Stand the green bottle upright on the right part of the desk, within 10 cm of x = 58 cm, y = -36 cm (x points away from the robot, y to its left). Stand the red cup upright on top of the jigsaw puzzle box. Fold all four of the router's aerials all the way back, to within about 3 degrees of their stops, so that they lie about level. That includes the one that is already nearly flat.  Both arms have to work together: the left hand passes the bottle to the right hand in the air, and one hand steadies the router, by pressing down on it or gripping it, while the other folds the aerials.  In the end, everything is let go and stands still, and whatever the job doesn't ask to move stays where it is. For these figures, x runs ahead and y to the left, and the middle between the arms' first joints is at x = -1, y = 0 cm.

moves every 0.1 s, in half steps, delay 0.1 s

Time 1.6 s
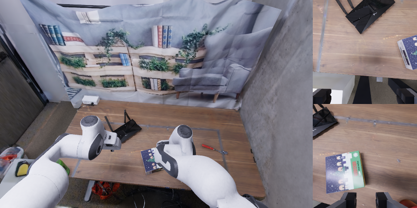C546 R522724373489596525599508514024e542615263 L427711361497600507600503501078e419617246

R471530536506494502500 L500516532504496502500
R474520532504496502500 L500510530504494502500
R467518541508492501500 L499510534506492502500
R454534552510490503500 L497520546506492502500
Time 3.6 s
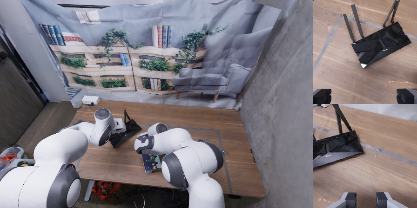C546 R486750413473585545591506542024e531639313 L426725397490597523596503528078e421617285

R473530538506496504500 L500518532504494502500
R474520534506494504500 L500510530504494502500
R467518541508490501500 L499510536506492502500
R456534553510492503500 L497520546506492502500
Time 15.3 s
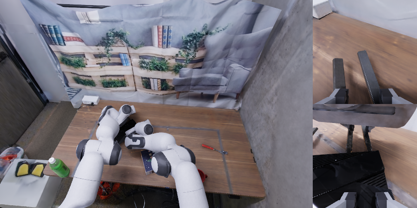C546 R457777445458572556580501560024e521687334 L426776479472581551589502545036e429691347

R502512498 L496516500
R500512498 L496510500
R500512498 L496506498
R502512498 L496506498
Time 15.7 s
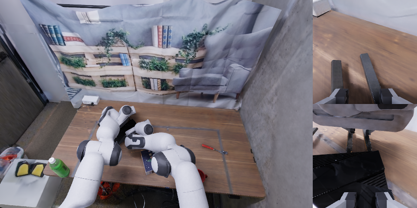C546 R457777445458572556580501560024e521687334 L426777479472581551589502545036e428693347

R502512498 L496506498
R500512498 L496506498
R500512498 L496506498
R502512498 L496506498
R502512498 L496506496
R500512498 L496506496
R500512498 L489480491498500496540
R502512498 L483452485496498494540
R504498496498500500511 L463450467489496485527
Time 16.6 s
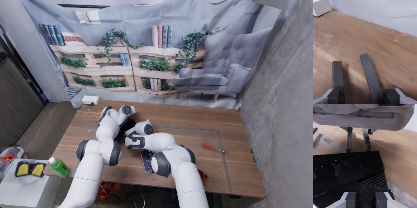C546 R457777445458572556580501560024e521686334 L425773478473582551589501546072e427688346

R506482494498500500511 L454470451482492477506
R503478492498500500507 L461496457484496479500
R509464487498502498500 L463494461489496481500
R517460483496504498500 L467488454486494477500
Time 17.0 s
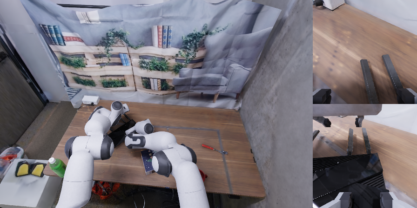C546 R458773444458572555580501559035e522681334 L417769470482589541586494550078e419675344

R519460483496504498500 L460488451484496479500
R524460474494506498500 L452484453486496479500
R536464465490508497500 L460490451486494477500
R537464463490508497500 L467490454486494477500
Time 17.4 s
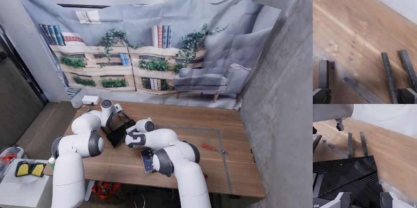C546 R463764439462575554583502556035e523670331 L407768460495595531582486555078e409667341

R537468461492506499500 L461486457486494479500
R543480457492506499500 L462488453484496477500
R545486457494506498500 L465488455486496479500
R541484455492508497507 L459484455488496477500
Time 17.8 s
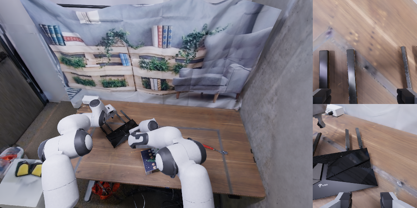C546 R472759432465579551585504552035e526658326 L398766451508597521577481561078e399661337

R543488453488510497507 L462486453486494477500
R543494455490510497500 L465486456486496479500
R545492457490510497500 L461484457488496479500
R547496452488510497500 L465484455486494475500
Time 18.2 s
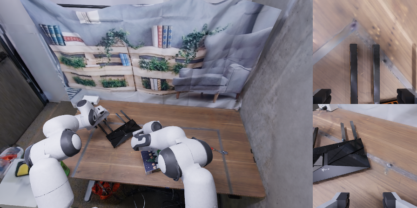C546 R480757423470583547589506545041e528649321 L389763442521597513570476567078e391658332

R543494457490510495500 L463486455488494479500
R543492457490510497500 L461484457488496479500
R545498453490510497500 L467484454486496477500
R545500455490508497500 L465484458488496479500
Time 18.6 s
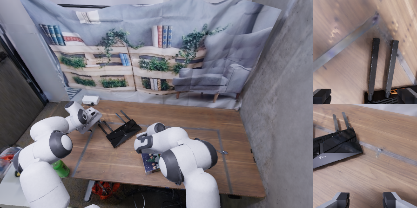C546 R488757415475587543592507539041e529642316 L382762433534594505564473572078e384656328

R545498457492508497500 L459482459488494479500
R545498453490508499500 L465484456486494475500
R545498455492508499500 L465484460488496477500
R545496457492508497500 L459484461490494479500
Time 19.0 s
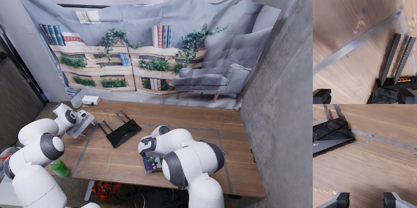C546 R499757404480590538594508532041e532636310 L371759423549587497555471578078e377656323

R543498455490508497500 L463484459488494477500
R541500455490508497500 L465484462488496479500
R543498457492508499500 L459484461488496479500
R545498453490510497500 L461486459486494477500
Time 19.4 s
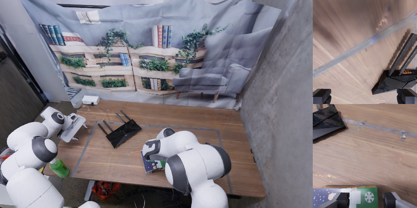C546 R507757396484593533596508526041e534631305 L363757414561578492547472583078e371659320

R545498455492508497500 L463484463488494479500
R543496455492508497500 L459484461490494479500
R545500453490508499500 L463484457488494477500
R545500457490508499500 L463486461488494479500
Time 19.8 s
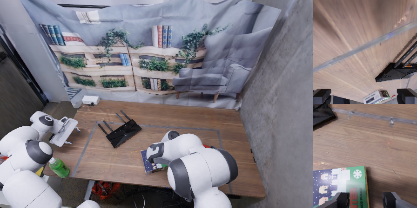C546 R517757386488596527598507519041e536627299 L354755404573567488538474589078e365663317

R543496459492508497500 L461490461488494479500
R543498453490508497500 L467488456486494477500
R541500455492508497500 L469488460490494479500
R543496457492508497500 L465490456490494479500
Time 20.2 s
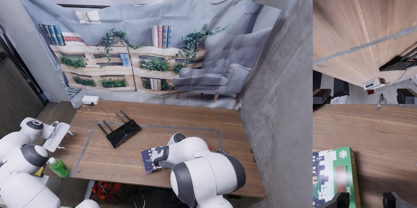C546 R526757377491597521599506513041e538624294 L346754394583554486530478593078e360669314

R547498454490510497500 L468492452488494477500
R541498457490508497500 L471494460490494479500
R541496457490508497500 L469496458490494479500
R543498453488510497500 L472492452486494477500
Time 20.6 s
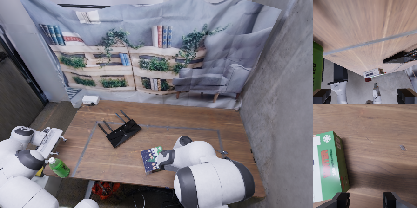C546 R535757369494599514600505506041e540621288 L340754384590540485523483596078e355675311

R543498457490508497500 L475494458490494479500
R543498457492508497500 L472500452490492479500
R545500453492508497500 L474500448488494477500
R543498457492508499500 L478500453490494479500
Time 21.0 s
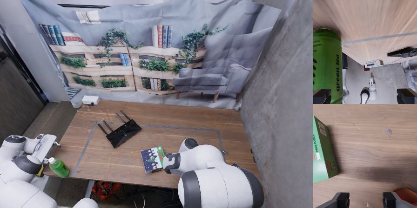C546 R543757361497600508600503500041e542620284 L335754375596526486517489598078e351681308

R535496463494506498500 L479502457491494481500
R528498470496504498500 L485498463491494483500
R528500470496504498500 L486498467495494484500
R524498476 L488500471497494488500
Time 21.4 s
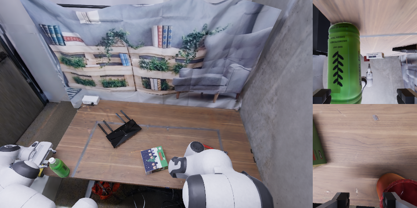C546 R551757352498600504600502496041e545618279 L331756364599511490511496599078e348688304

R513498485498502500500 L493496482497498492500
R513500485498502498500 L495494490497498492500
R513500485496502498500 L495496490499498492500
R513498487 L493498486500498494500
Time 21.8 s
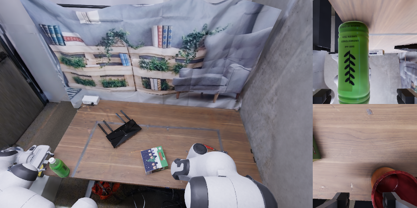C546 R554757350499600502600501495041e546618277 L330757361599507490510499600078e346690302

R511496489498502500500 L493498486500498494500
R511498487 L495496490500498494500
R513500485498504500500 L495498490500498494500
R509500487 L495496488500498494500
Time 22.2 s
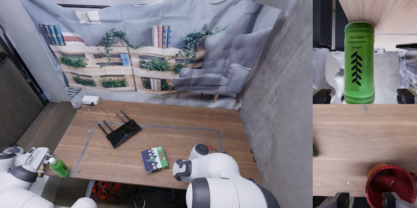C546 R556756348499600500600501493041e547617276 L329758358600503491509501600078e346692301

R504498494 L496492494
R502498496 L498494502
L500494504
L500494502
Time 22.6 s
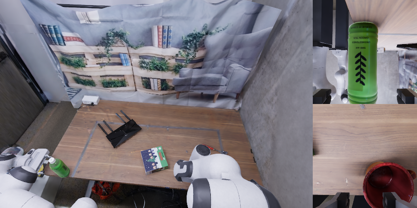C546 R557756347499600500600501492041e547617275 L328758357600502491509501600078e345693300

L498494500
L498494500
L498496500
hold
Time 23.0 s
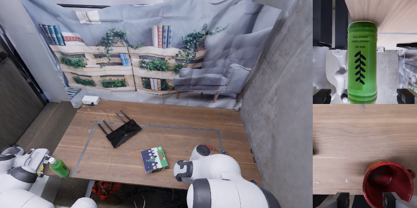C546 R557756347499600500600501492041e547617276 L328757357600501492508501600078e345692300

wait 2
R500520500 L528500494
R500542498 L553502488
R502560500500500498500 L573502487
R498560502 L569500489
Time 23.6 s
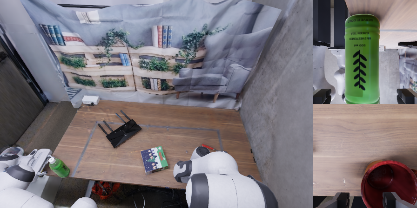C546 R558763346500600500600500492041e546619282 L337757356600500492508500600078e346684300

R498550504 L566502491
R500546502 L560502494
R502528502 L536502495
R500510504500500500460 L510500497500498502460
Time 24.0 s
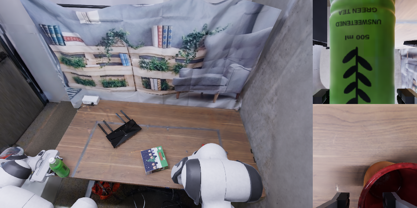C546 R558772345500600500600500492041e546623293 L348757354600500491509500600078e348674299

R498498504500500500460 L496500498500498500460
R498498500500500500475 L500500498500500500460
R498502500500500500494 L502500500500500500460
R498502500500500500494 L502502500500500500460
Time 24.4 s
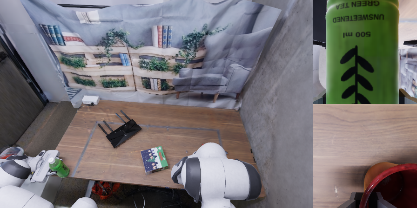C546 R558772346500600500600500492005e546624294 L348757354600501492508500600060e349673299

R498502500500500500494 L500502500500500500460
R498478502 L500476500
R498454502 L500452500
R498436500 L500438500
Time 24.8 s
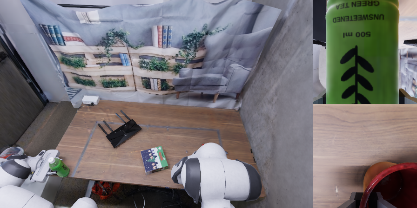C546 R557768346500600500600500493005e546622290 L348753354600500492508500600060e349670299

R502440496 L500446498
R504472496 L502476498
R502492500 L502494500
hold
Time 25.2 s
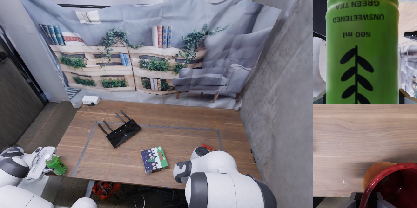C546 R557761346500600499600500493005e547618280 L348746354600501492508500600060e351665298

hold
hold
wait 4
R472486506 L525498512
R447476512 L552496524500504500490
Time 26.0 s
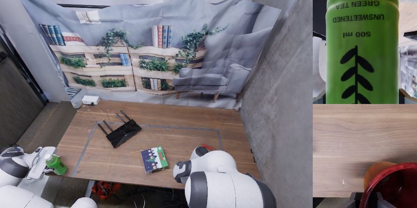C546 R556760346500600500600500492005e546618279 L349746355600500492508500600060e352664299

R451478510 L550496522
R457484513 L546496523500504502490
R455486519 L546496521500502500490
R432478527 L564496525500504500490
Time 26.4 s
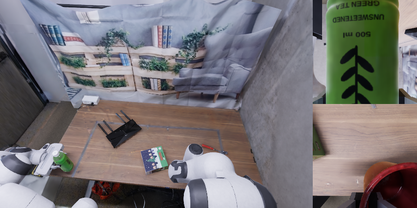C546 R545756350500600500600500493005e544617276 L360745360599500489511500599060e355661301

R451484518 L548498523
R461490517 L542496519500504502490
R454490525 L546494519500504500490
R432486533 L566494529
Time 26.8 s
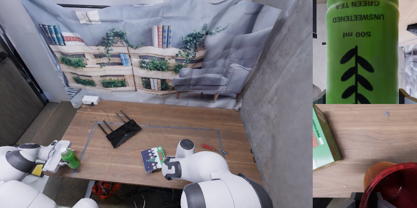C546 R535753354500600500600500493005e542617276 L370744365599500486514500599060e358658304

R454492524 L550496524500504502490
R462496523 L541496517500504500490
R452496528 L544496519
R431492537 L564496529500504500490
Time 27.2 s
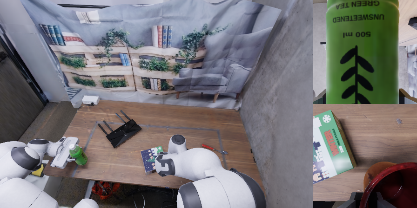C546 R524751360500600500600500493005e540618279 L381743370599500483517500599060e362656308

R454494525 L550498522
R464496523 L542496519500504502490
R452496528 L544496519498504500490
R430496535 L564496529
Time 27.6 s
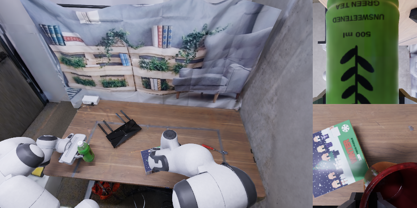C546 R514749365500600500600500493005e537619283 L391742375598501480520501598060e366655311

R452500526 L550498524500504500490
R462502523 L542496519500504500490
R452502528 L542496519
R430504535 L564496529500504500490
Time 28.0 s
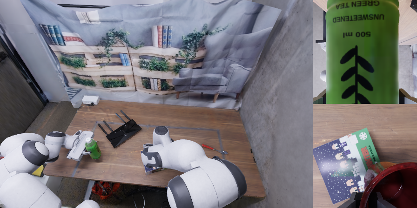C546 R503748371500600500600500492005e533622287 L402741381597500477523501597060e369654314

R452506524 L550500522
R467514518 L542498519500504500490
R467520516 L538496519500504500490
R457524521 L550496524
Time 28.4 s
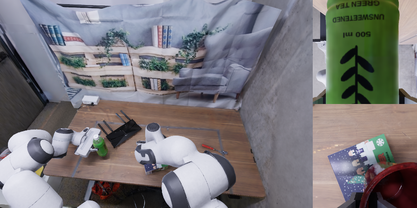C546 R493750376500600500600500492005e529625293 L412740385597501474526501597060e372654318

R465520517 L544498523500504500490
R485510511 L521500510
R492514505 L513502507
R492520503 L517500509500502500490
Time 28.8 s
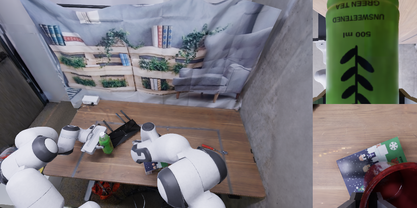C546 R489753378500600499600500492005e527628297 L419740389596500473527501596060e375655320

R492524503 L521498510
R494518504 L517500509
R496512502 L510502505
R494512502 L510502505
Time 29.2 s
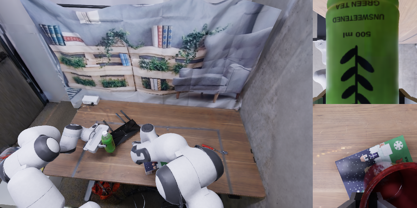C546 R488757378500600499600500492005e525629299 L422739390596501472528501596060e376655321

R494516502 L515500507502502500490
R494516502 L515500507
R496510502 L506502504
R498508500
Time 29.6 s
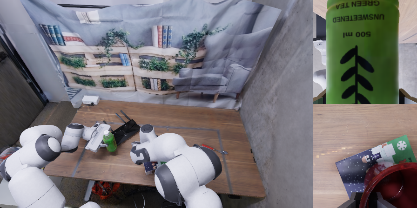C546 R487758379500600500600500492005e525630300 L425739392596501471529500596060e377655322

R500508500
R500508500
R498508500
R498508500
R500506500
R500506500
R500506500500500500526 L527498512500502500490
R500506500500500500526 L554496526500504500490
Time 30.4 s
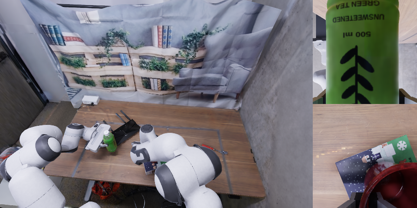C546 R487759379500600500600500492009e525630301 L425739392596501470530500596060e377656323

R500506500500500500522 L548496525
R498482502500500500511 L542498523498504500490
R498458502500500500509 L540494523
R498446500500500500506 L563494533500504500490
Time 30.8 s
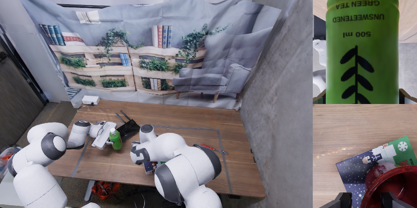C546 R487756379500600500600500492041e525630300 L436738397595500468532500595060e381657326

R500466496 L550496524
R492466505498500500517 L540496523500504500490
R487452513498500500517 L542494525
R482428521498500500508 L565494533498506500490
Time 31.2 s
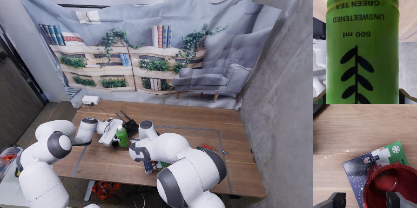C546 R485747381500600500600500493059e527627296 L446738402594500465535500594060e385660330

R489452511 L550496526
R485466515 L540496525500502500490
R476462524 L540496527500502498490
R468440534 L564494531
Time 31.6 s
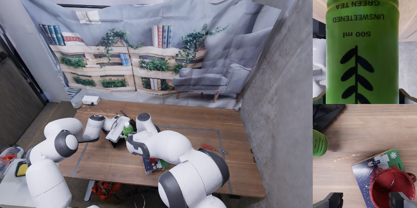C546 R482736386500600500600500493057e527626294 L457737407592500462538500592060e390663334

R479458520 L550496524
R483468517 L527496518500502500490
R478462524 L515496515
R468442534 L532496520498504500490
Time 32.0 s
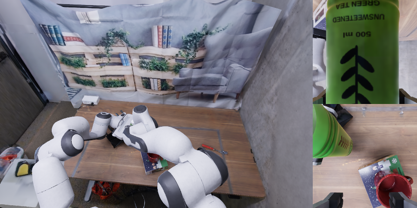C546 R478727391500600500600500493057e527626294 L465736411592501460540500592060e394667338

R480460522 L531498512
R482470521 L511498507
R478462528 L492500501
R471442538 L494500500
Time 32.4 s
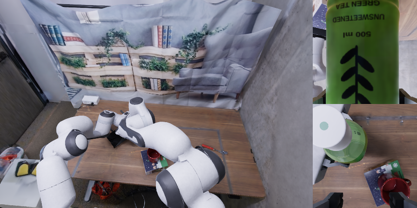C546 R473718397500600500600500493057e525628296 L469736413591501459541501591060e396669339

R480460524
R484474527
R482474531
R481462536
